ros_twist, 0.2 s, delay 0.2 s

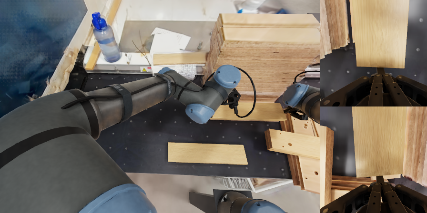R 428 -585 104, 16 4 -99, 99 1 16, 0. L 425 -191 100, 15 -4 -99, -99 -1 -15, 0. Camera 78 4 742, 48 4 -87, 5 -100 -1

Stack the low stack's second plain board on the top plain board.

right_twist: {linear: {x: -0.040, y: 0.040, z: 0.022}, angular: {x: 0.00, y: 0.00, z: 0.00}}
right_gripper: {position: 0.000}
left_twist: {linear: {x: -0.039, y: 0.040, z: 0.022}, angular: {x: 0.00, y: 0.00, z: 0.00}}
left_gripper: {position: 0.000}
